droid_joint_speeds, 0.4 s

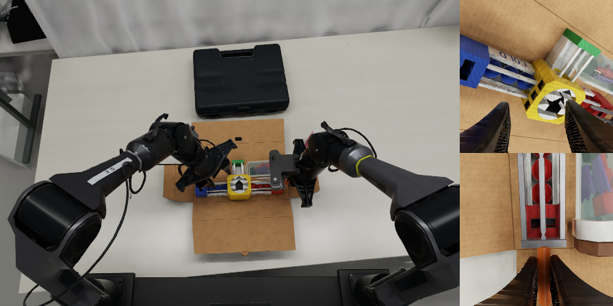R joints 20 101 -52 13 43 -77, 262 -146 60, 0 16 -99, 100 2 1, 9. L joints -33 107 -65 -28 46 -47, 269 38 92, -5 -37 -93, 56 -78 28, 43. Camera -2 1 868, 39 1 -92, -1 -100 -2

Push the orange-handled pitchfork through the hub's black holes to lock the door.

[-0.02, -0.01, 0.00, 0.00, 0.01, -0.01, 1.00, 0.15, -0.14, 0.34, -0.19, -0.17, -0.96, 0.59]
